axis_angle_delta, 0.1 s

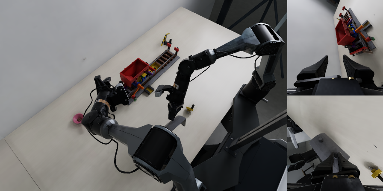R 217 95 107, -22 55 -81, 27 -76 -59, 12. L 479 183 197, 54 -76 -36, -46 9 -88, 47. Camera 103 413 797, 34 -40 -85, -76 -65 0

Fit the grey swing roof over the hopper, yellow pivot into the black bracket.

right position: 0.0 0.0 0.0; gripper: 0.0
left position: 0.2 0.3 -1.0; rotation: 0.66 -0.60 -0.44 3.4; gripper: 4.7
